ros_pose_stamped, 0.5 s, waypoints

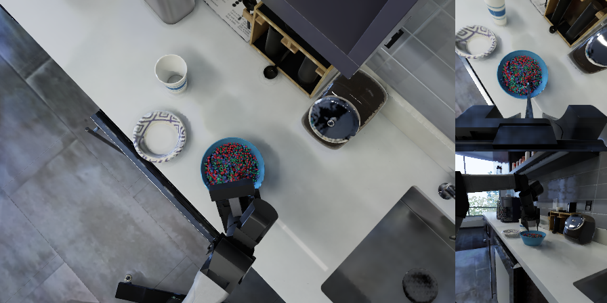R 413 -176 294, 57 4 -82, 33 -93 18, 48. Camera 386 -134 1178, 19 4 -98, 19 -98 0
pose: {position: {x: 0.4126, y: -0.1755, z: 0.2936}, orientation: {x: 0.935, y: 0.189, z: 0.299, w: 0.036}}
gripper: {position: 0.0479}

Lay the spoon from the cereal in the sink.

pose: {position: {x: 0.4235, y: -0.1778, z: 0.2447}, orientation: {x: 0.955, y: 0.151, z: 0.254, w: 0.013}}
gripper: {position: 0.0485}
